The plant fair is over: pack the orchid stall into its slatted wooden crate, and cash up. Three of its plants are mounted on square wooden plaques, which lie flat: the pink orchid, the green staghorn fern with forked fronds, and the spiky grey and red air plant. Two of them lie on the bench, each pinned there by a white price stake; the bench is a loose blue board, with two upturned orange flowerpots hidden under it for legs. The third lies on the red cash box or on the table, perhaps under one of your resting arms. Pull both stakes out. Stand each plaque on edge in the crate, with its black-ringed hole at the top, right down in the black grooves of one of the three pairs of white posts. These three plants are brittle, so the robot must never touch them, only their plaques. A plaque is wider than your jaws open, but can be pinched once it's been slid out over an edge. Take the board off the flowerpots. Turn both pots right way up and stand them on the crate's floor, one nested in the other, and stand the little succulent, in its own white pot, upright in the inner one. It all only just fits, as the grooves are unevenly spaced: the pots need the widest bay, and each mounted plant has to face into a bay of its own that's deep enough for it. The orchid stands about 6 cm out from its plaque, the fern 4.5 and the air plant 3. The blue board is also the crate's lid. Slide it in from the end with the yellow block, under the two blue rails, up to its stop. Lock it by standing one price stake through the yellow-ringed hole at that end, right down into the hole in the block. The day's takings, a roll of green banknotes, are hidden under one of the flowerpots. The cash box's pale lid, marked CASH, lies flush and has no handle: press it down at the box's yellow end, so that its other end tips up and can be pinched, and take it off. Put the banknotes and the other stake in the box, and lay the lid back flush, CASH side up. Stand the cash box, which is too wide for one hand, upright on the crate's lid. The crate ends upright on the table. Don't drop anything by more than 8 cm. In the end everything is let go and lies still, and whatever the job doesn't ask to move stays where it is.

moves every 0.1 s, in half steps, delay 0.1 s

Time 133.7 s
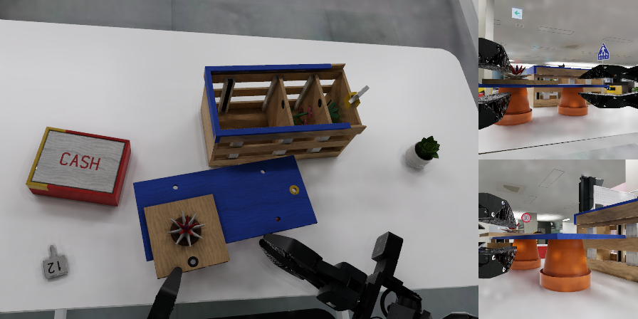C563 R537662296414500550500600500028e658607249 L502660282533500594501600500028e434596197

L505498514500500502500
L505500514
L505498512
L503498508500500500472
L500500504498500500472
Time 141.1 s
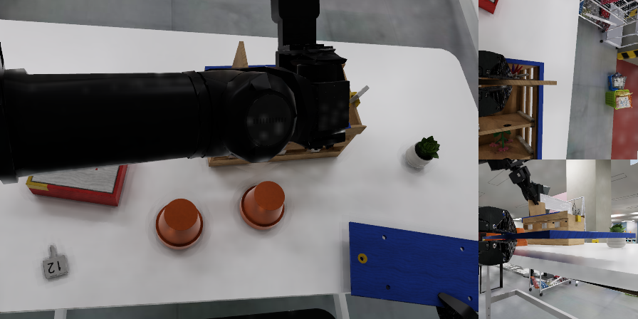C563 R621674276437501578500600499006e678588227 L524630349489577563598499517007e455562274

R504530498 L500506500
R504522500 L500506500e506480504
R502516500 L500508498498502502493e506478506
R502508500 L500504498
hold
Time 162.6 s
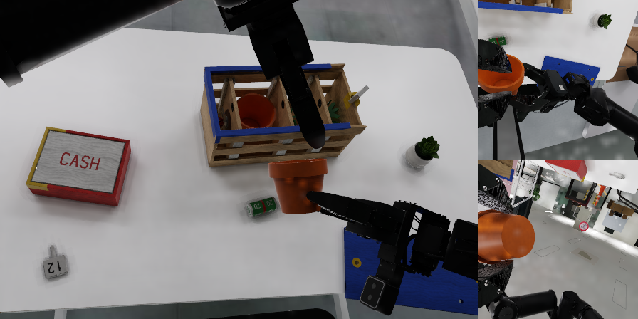C563 R541627304404474513516415449067e664595257 L544609313553574460501452412025e460549277

R538470507549494494490 L510474475493502493500
R532474507543494495490 L508474477493502493500
R526476506534494497490 L508478481492500495500
R522480506528496498490e506494494 L505482484494500496500
R516484505520498498490e504498494 L505484486
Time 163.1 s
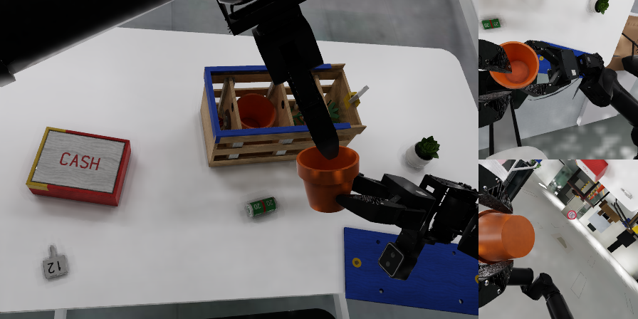C563 R549622304403476498517438423067e666591257 L545604307556570455498447415025e459549276

R511490507514500499490 L503486486496500496500
R506492504508500501490 L503490492
R502496502 L502492498
R500496500 L502494498
R500496502 L502494498
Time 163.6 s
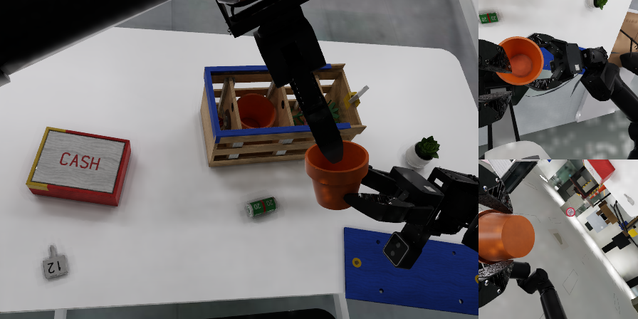C563 R550621304403477497516442420067e667591257 L546603306556569454498446416025e459549276

R500496502 L502494498
R500494502 L502494498
R500496502
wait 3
L509510493
L515518487
L515522485
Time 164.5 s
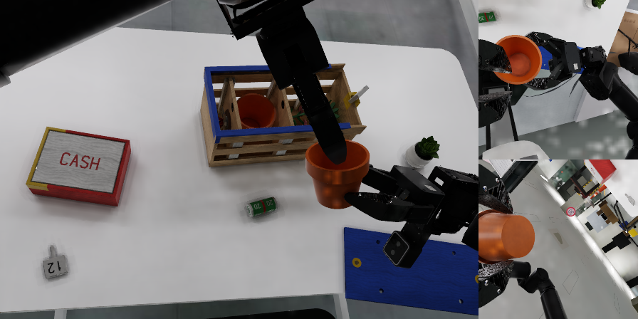C563 R550620305403476497517443420067e667591257 L547604305557568454498446416025e459549276

L509512491
L509510491
L511510493
L511512491
L509512491
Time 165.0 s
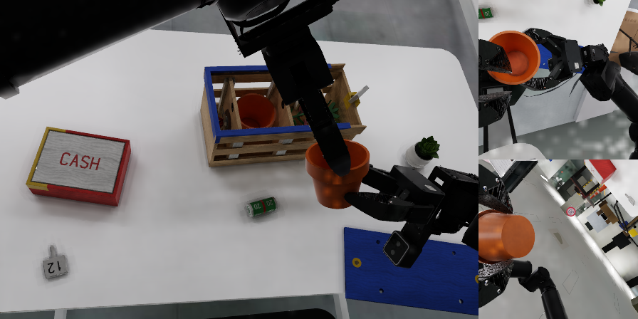C563 R550620305403476497517443420067e667591257 L550607303557568454498446416025e459551276

L509512491
L509512491
L507508493500502500474
L504504494500502500474
L502502498500500500482
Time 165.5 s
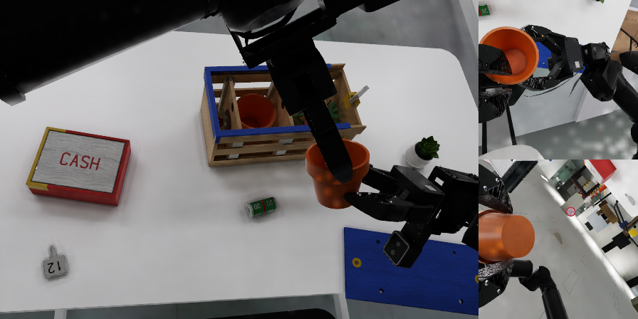C563 R550620305403476497517443420067e667591257 L551609302557568454497446416006e459553276

L502502498500500500494
L502502498500500500494
L502502498500500500494
hold
R500500500500500500522
R502500500500500500522
R534508501500500500519
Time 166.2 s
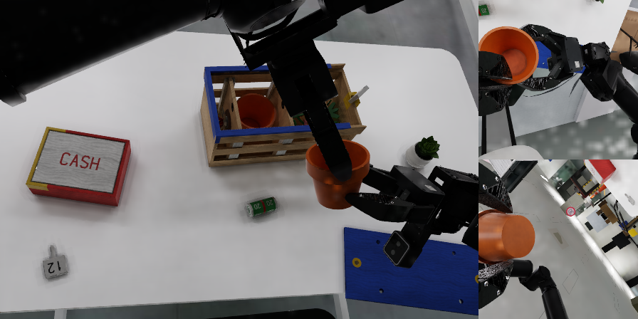C563 R550620305403477497517443420073e667590256 L551609301557568454497446416006e459553276

R566516501500500500510
R587530515487508493481
R589532521475514492478
R578530526463518489480 L495504518506500504494
R562532529453522486489 L489510535509500507494
